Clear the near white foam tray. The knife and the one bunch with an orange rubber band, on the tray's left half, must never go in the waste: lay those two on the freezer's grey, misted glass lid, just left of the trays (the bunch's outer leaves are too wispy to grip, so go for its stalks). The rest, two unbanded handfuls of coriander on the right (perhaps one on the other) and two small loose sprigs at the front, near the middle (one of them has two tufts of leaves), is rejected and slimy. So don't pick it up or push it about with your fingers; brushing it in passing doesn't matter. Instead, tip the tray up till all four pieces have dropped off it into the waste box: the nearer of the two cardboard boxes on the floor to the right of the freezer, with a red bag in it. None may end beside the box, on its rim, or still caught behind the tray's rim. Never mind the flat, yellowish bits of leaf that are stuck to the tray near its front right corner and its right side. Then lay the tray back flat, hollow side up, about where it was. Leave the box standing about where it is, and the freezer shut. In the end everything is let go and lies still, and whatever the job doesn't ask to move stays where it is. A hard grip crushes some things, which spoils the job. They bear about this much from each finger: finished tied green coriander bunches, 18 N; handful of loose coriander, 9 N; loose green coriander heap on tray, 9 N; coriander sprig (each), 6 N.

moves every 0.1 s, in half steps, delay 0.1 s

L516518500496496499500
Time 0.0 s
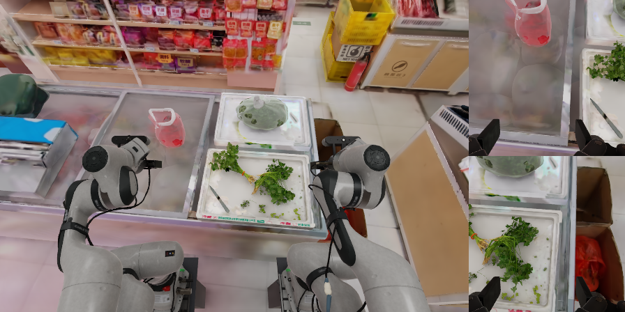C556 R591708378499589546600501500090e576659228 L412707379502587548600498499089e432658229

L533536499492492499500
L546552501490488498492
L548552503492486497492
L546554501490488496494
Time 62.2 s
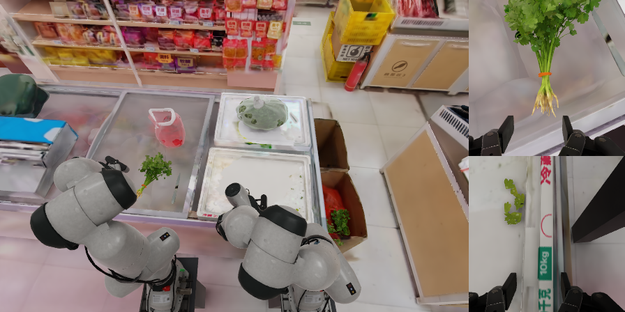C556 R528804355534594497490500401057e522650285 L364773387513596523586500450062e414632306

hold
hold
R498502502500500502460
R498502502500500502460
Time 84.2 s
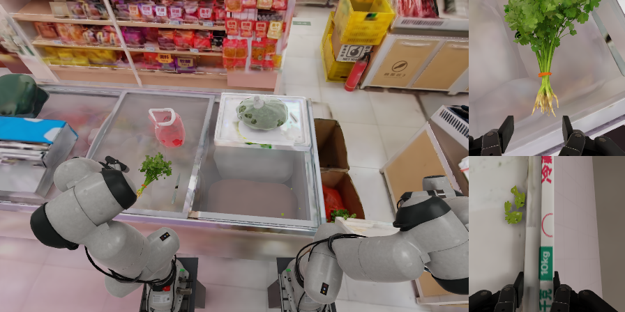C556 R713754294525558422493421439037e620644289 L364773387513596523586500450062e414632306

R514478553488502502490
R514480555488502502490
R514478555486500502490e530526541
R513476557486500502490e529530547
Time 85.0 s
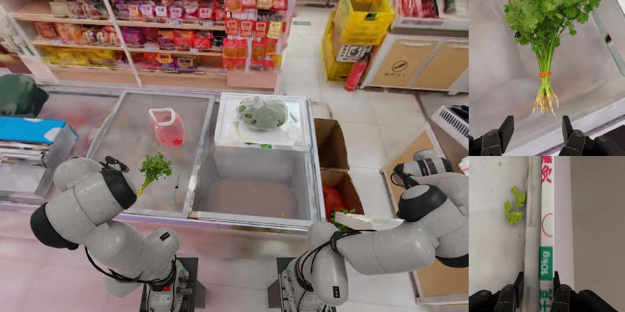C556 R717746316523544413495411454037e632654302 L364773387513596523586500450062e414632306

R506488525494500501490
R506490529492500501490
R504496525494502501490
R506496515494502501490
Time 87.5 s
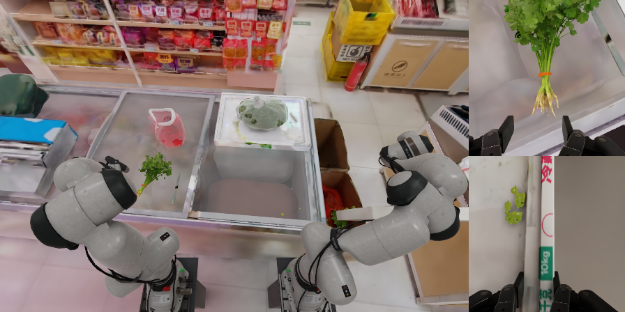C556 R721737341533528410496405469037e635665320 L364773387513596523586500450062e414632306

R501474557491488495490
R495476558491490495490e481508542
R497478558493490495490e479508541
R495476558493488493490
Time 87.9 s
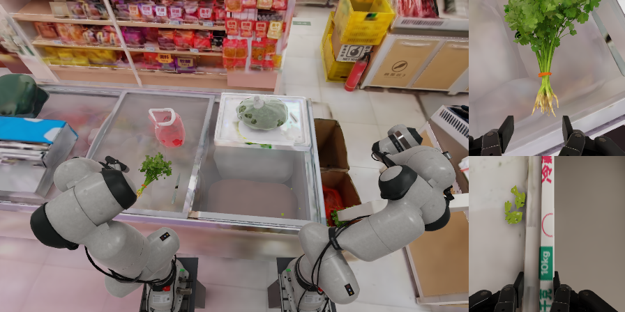C556 R721732353541521411495403475037e633667327 L364773387513596523586500450062e414632306

R489476559491488493490
R491480555491488495490
R491482555491490495490
R483480558491490493490
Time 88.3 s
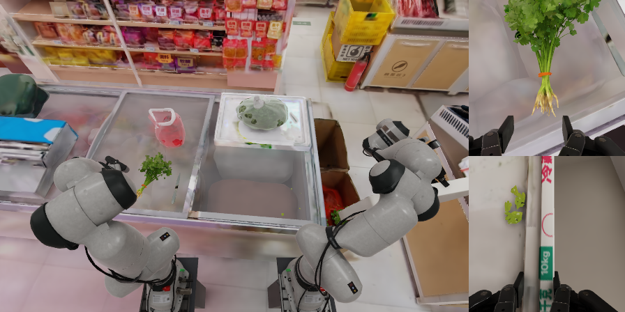C556 R718727366550513414492402480037e629669334 L364773387513596523586500450062e414632306

R483480560491488493490
R483484556493488495490
R480482554491490493490
R477482555491490491490
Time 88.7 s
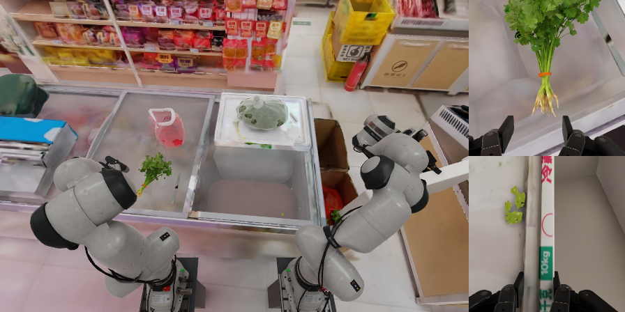C556 R714723378558505418488402486037e626672341 L364773387513596523586500450062e414632306

R475486555491490493490e472510534
R469488554491490493490e469506532
R469484554493488493490
R472490550493488493490
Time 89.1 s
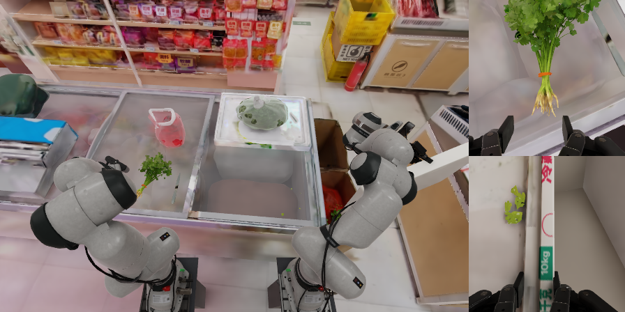C556 R708720390564496423483402491037e621674347 L364773387513596523586500450062e414632306

R468490548491490493490
R466492549491490491490
R464492549493488491490
R460492548493490491490
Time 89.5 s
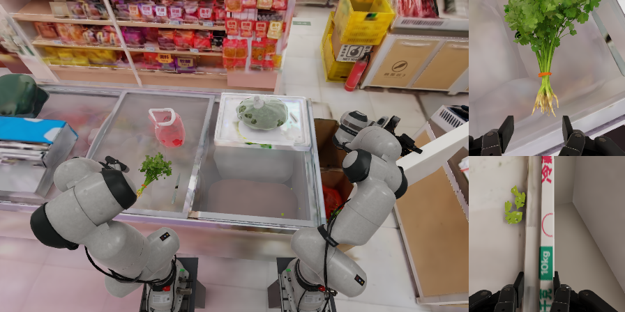C556 R701718401570488429478403495037e616677352 L364773387513596523586500450062e414632306

R460494546491488491490
R461498543491490493490
R455498542491490491490
R457496542493490491490
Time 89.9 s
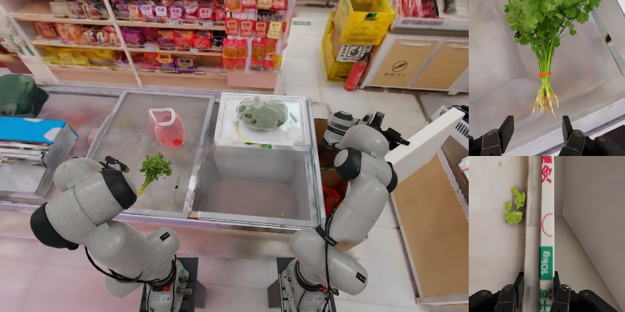C556 R692717410574480436472404498037e611679356 L364773387513596523586500450062e414632306

R459500542493490491490
R451502539493490491490e464510521
R451502539492488489490e462508520
R452504535493488491490
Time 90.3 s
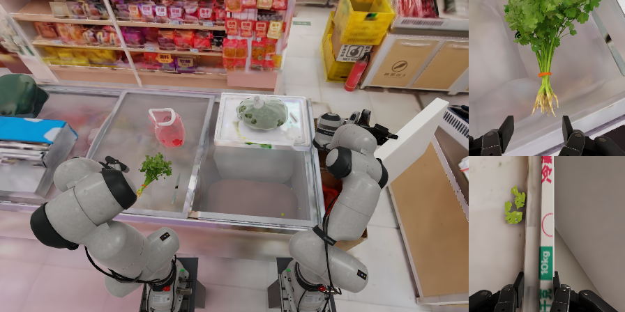C556 R682717419577471443465406501037e606682360 L364773387513596523586500450062e414632306

R448508533493490491490
R451506531493490491490
R453508531493490491490
R452508525493492491490
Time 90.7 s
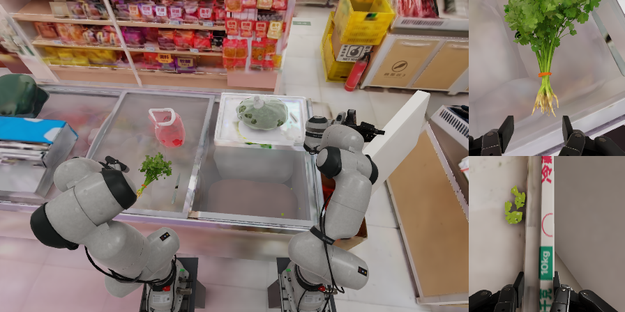C556 R671718427579463451459409502037e599685363 L364773387513596523586500450062e414632306

R465506519495492491490
R471508518495494493490
R474506514497494495490
R480504511497496495490
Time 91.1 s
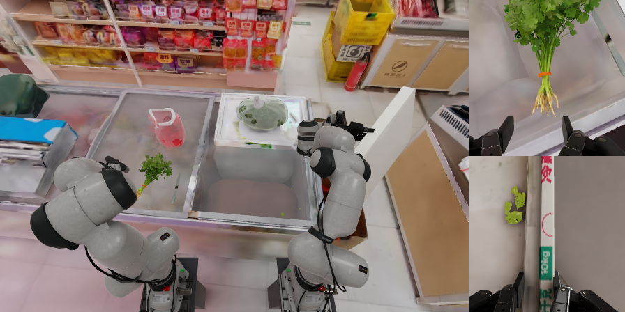C556 R663720431580457457454411503037e595687365 L364773387513596523586500450062e414632306

R491502505
R493504503
R491502505498498498490
R487502506
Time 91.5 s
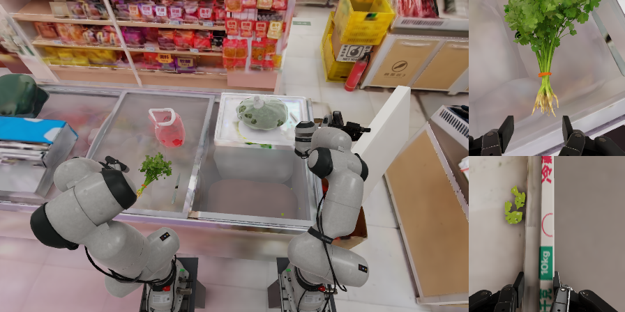C556 R660720432579455459452412503037e594688366 L364773387513596523586500450062e414632306

R487504506498498498490
R489504504498498498490
R491502505
R496502501
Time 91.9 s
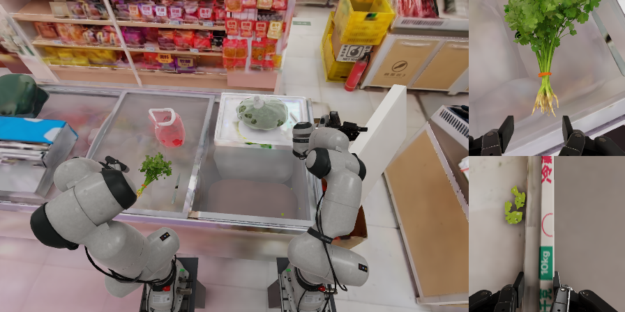C556 R657721433579454461451413504037e593689367 L364773387513596523586500450062e414632306

hold
hold
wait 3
R519498497502502502490
R534494491503506505490
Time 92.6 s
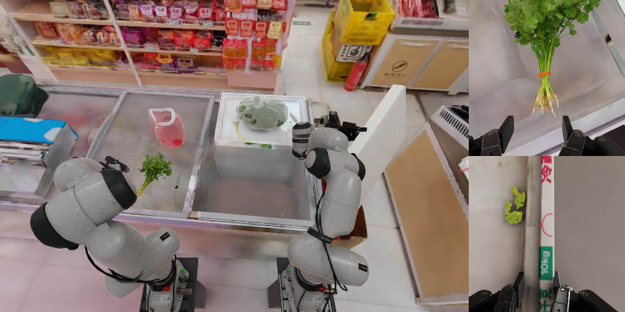C556 R657721433579453460451413504037e593690367 L364773387513596523586500450062e414632306

R558490481505510509490
R564490476506514511490
R559490475506512511490
R555490472506512511490
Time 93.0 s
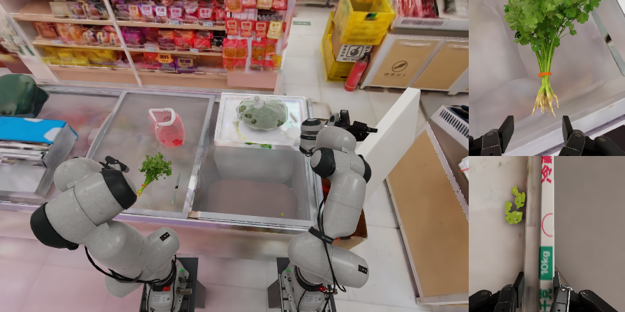C556 R669719429578459453456410504037e597688365 L364773387513596523586500450062e414632306

R556492468506512511490
R560490465508514511490
R560490463510512512490
R553492458510512512490
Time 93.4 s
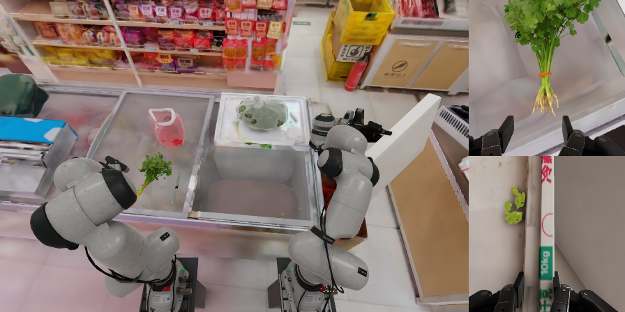C556 R680717424576466445462408504037e602687363 L364773387513596523586500450062e414632306

R553492456510512512490
R554494454508510511490e515472482
R550496451508510511490e515472482
R544494450511510510490
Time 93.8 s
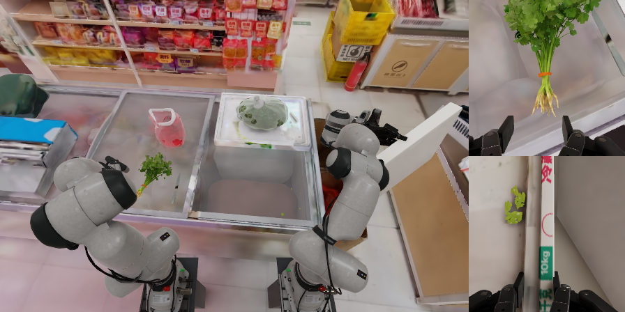C556 R693715413573478435471404500037e608682359 L364773387513596523586500450062e414632306

R543496446513510510490
R547502443513510510490
R543500442511510510490
R537500443511510510490
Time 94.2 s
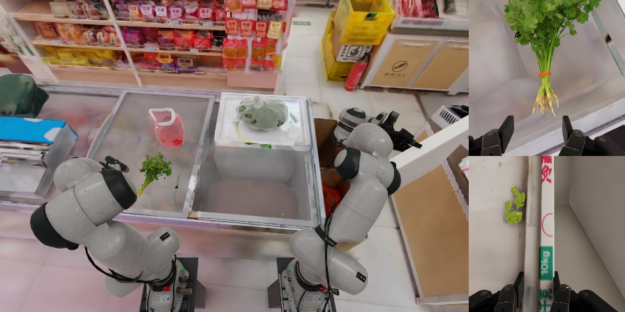C556 R703714402569488428478403495037e613677354 L364773387513596523586500450062e414632306

R535504441513510510490
R536504439513510510490
R534504436513510510490
R528508436513508508490
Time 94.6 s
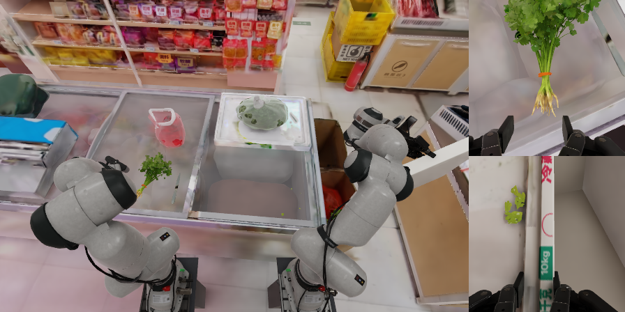C556 R711714389563499422484402489037e617671348 L364773387513596523586500450062e414632306

R526510437515508508490e505462466
R524510435515508508490e501462466
R522510435515510508490
R521512432515510508490
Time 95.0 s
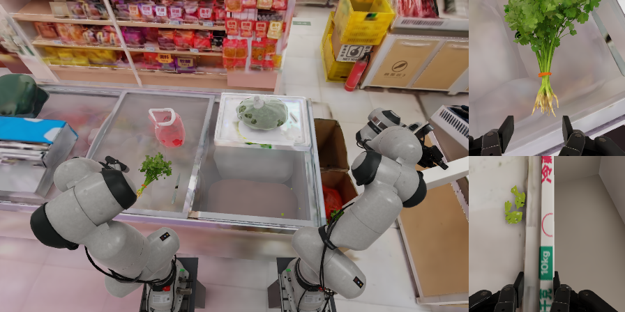C556 R717716376557510419489403480037e619665341 L364773387513596523586500450062e414632306

R519514432517508509490
R515512431517508509490
R511514431517508507490
R511518431517508507490
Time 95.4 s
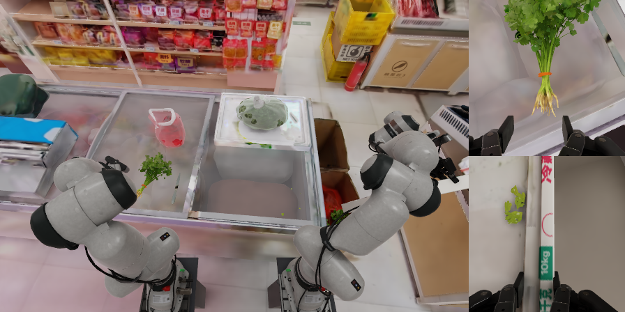C556 R721718364552521417493405471037e621659333 L364773387513596523586500450062e414632306

R509520431519508507490
R504518432521510507490
R498522433521508507490
R496526433521508507490e476464460
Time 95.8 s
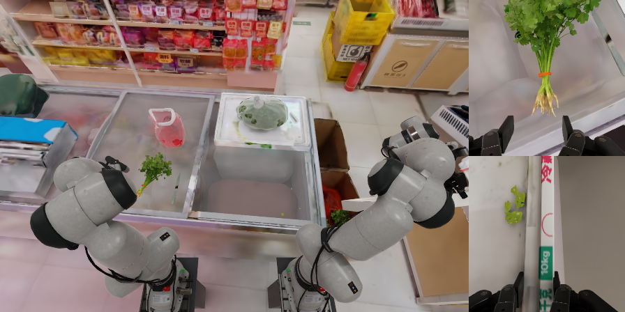C556 R724722348544536418495410458037e620652323 L364773387513596523586500450062e414632306

R492528432521508505490
R490528436524508504490
R485532437524508504490
R485536439523508506490
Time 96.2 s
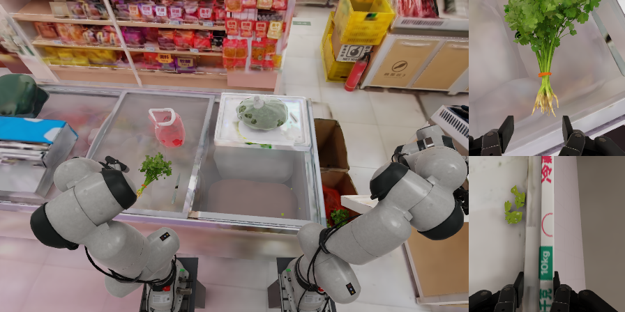C556 R723727334537550422496417444037e616645315 L364773387513596523586500450062e414632306

R486532449522508503490
R483528463518506503490
R482524471514504502490
R485518477512504502490
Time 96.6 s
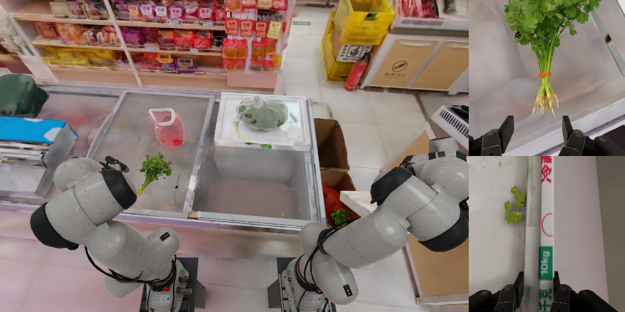C556 R721733324532562428495425434037e612641308 L364773387513596523586500450062e414632306

R491514480510502500490
R492510487508502499490
R491510491506502499490
R491510493506502501490
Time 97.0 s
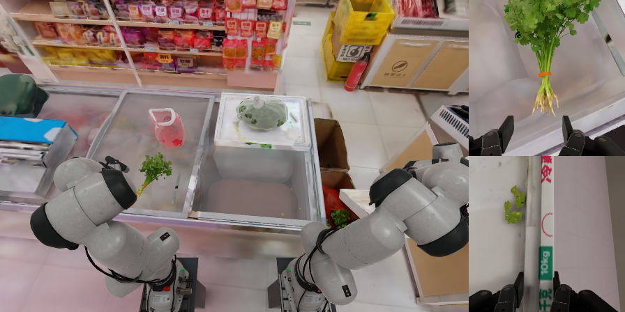C556 R719736320531566431494429430037e609639306 L364773387513596523586500450062e414632306

R491512491506502501490
R492510489508502501490
R492508489508502501490
R493506493
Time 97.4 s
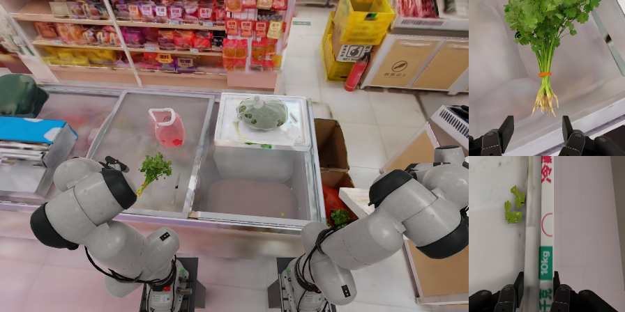C556 R718738318530569434494432427037e608638304 L364773387513596523586500450062e414632306

R494504497
R496502501
hold
hold
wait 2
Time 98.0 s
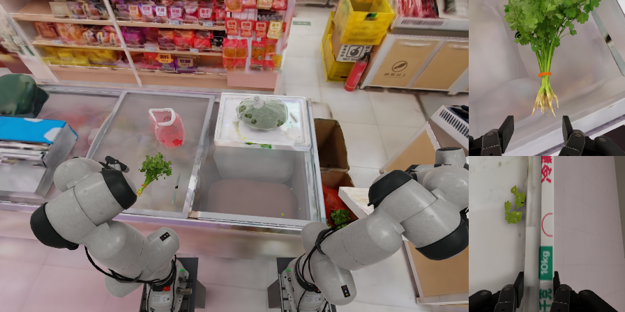C556 R717738318529570435494433426037e607638304 L364773387513596523586500450062e414632306

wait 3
R494510497508502499490
R491518495516502498490
R481532493527502498490
R472542496533504497490
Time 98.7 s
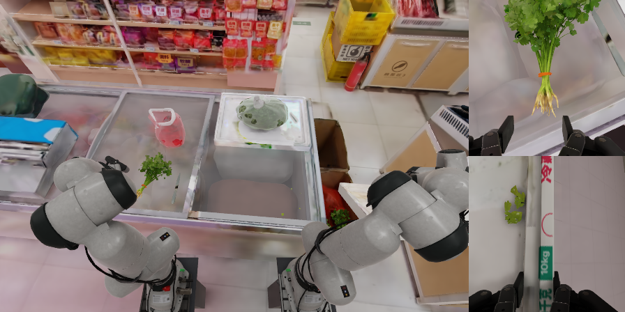C556 R716741317529575440492440421037e605636302 L364773387513596523586500450062e414632306

R463554506537504496490
R461558514537502496490
R476536512523502497490
R477532519516502498490
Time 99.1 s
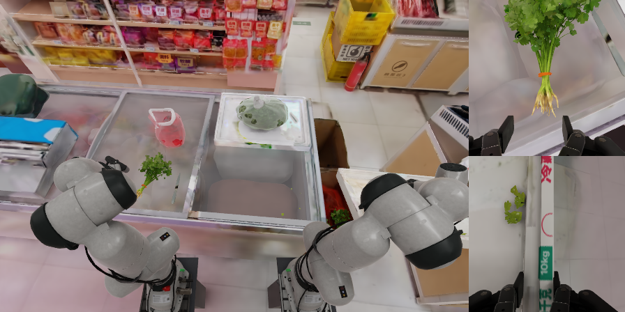C556 R709751319530587460489461409037e598634299 L364773387513596523586500450062e414632306

R474536534519502497490
R463554541525500498490
R456544536518500499490
R456532536514500498490
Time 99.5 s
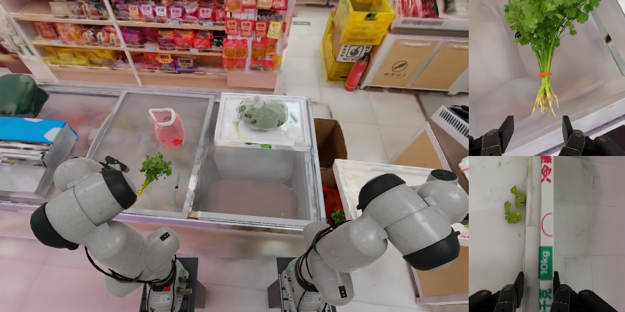C556 R703760326531591472487475404037e596633298 L364773387513596523586500450062e414632306

R449530541512498498490
R465522527508498499490
R464518521506500499490
R456516526506500499490
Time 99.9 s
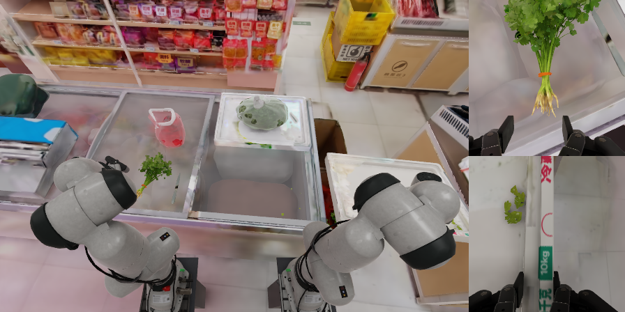C556 R694766332531593479488483402037e593632299 L364773387513596523586500450062e414632306

R436524535509498497490
R458514520
R463512517504500499490
R452514521504500501490
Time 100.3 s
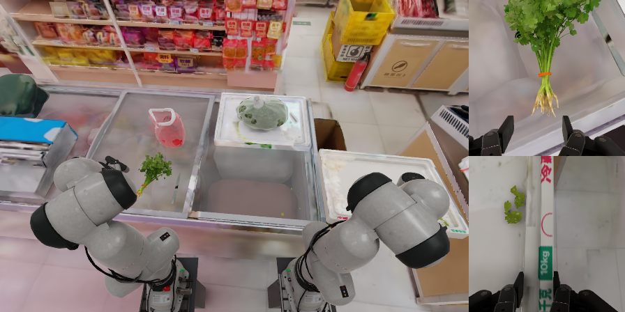C556 R684769338532593484488487402037e589632299 L364773387513596523586500450062e414632306

R431518530506498499490
R455508517
R459508514504500499490
R451512519
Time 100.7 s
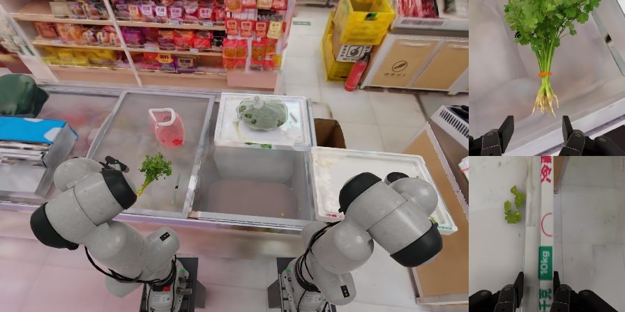C556 R674772342533594487488491401037e585631299 L364773387513596523586500450062e414632306

R427516525506498499490
R453506515
R458508508
R448512512502500500490
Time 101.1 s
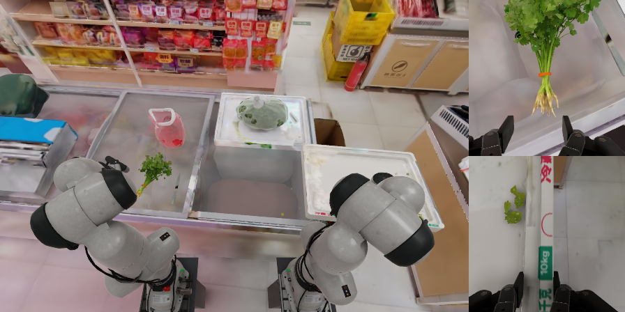C556 R662774345533594490489494401037e579631299 L364773387513596523586500450062e414632306

R426514519
R452504509
R458504508502500498490
R446508510
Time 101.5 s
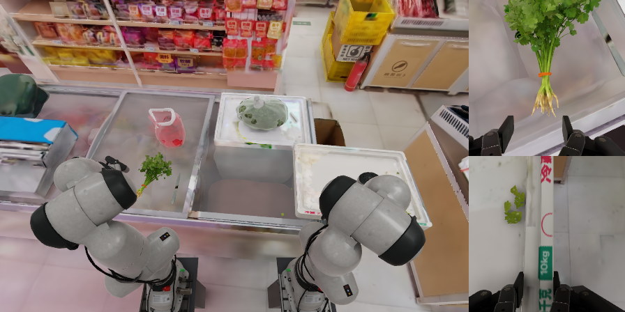C556 R651776348533594492489495401037e574630298 L364773387513596523586500450062e414632306

R423512512504500501490e469500481
R450504507e479500481
R457504503
R448508506502498498490
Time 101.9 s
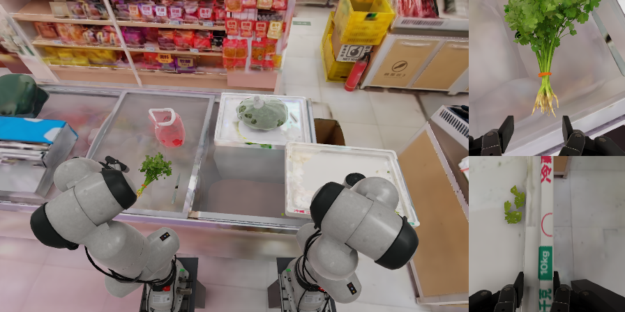C556 R639778350533594494489497401037e568630295 L364773387513596523586500450062e414632306

R425510511
R451504505
R455502505
R444504508502500500490
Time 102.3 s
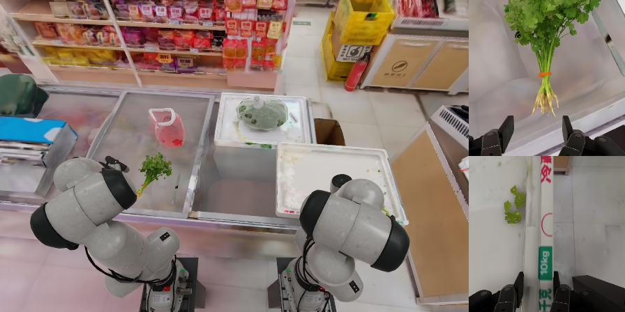C556 R628780351534594495489499401037e565631291 L364773387513596523586500450062e414632306

R424508508
R449506502e586500442
R441506503e598508444
R430504505e614516441
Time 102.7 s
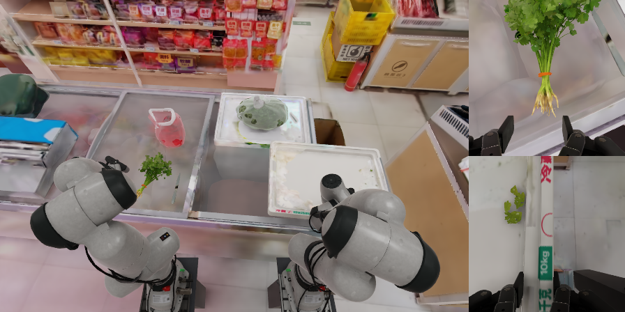C556 R617781352534594496490500401037e576631282 L364773387513596523586500450062e414632306

R420504506e636526446
R437504504e617526461
R431504503e613530479
R427502503e589524498
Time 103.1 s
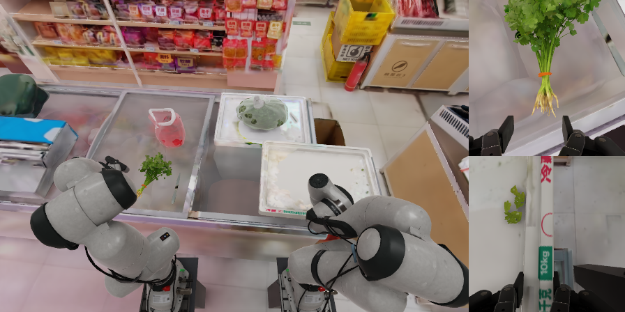C556 R605781353534594496490500401037e592633275 L364773387513596523586500450062e414632306

R428500505
R461498504
R461500504
R446500506
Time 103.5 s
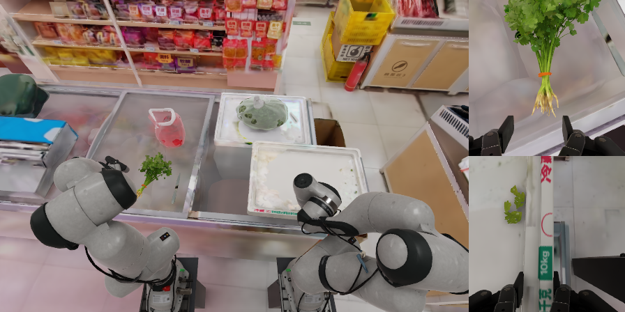C556 R592782353533594496490500401037e602636277 L364773387513596523586500450062e414632306

R426502507
R456500507
R460500508
R449502504
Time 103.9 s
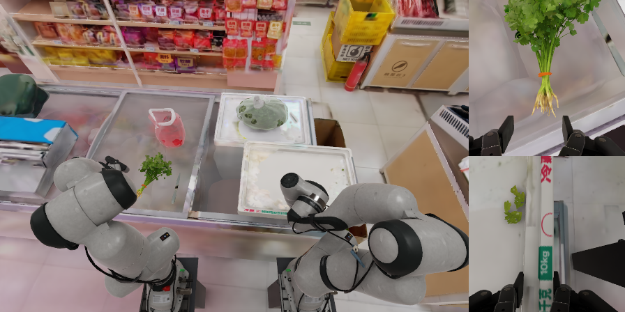C556 R581782354534594496490499401037e599634285 L364773387513596523586500450062e414632306

R426504505
R430506507503500496490
R432506510
R435506504
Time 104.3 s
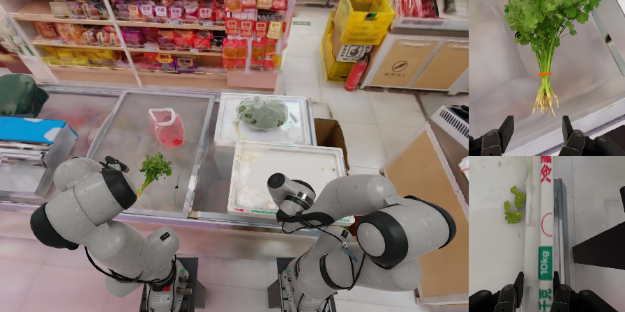C556 R567783354534594497490501401037e592632292 L364773387513596523586500450062e414632306

R432506506
R432508508
R434508506e429496525
R434512506e426500523
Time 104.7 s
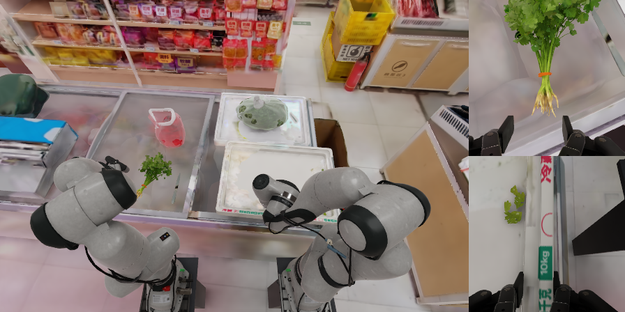C556 R553784354534594497490501401037e582631299 L364773387513596523586500450062e414632306

R432514506
R437514504
R441520503
R451526503
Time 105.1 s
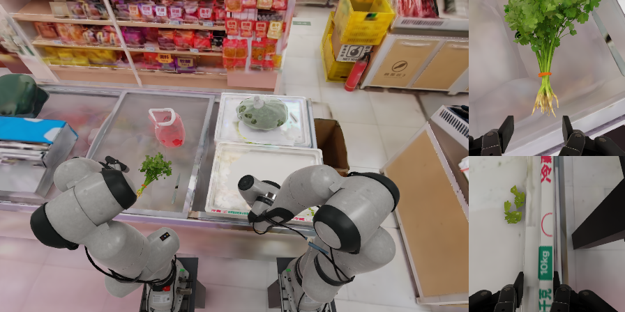C556 R539787355534594497490501401037e568632304 L364773387513596523586500450062e414632306

R457528503
R473518504
R483516503
R490520502
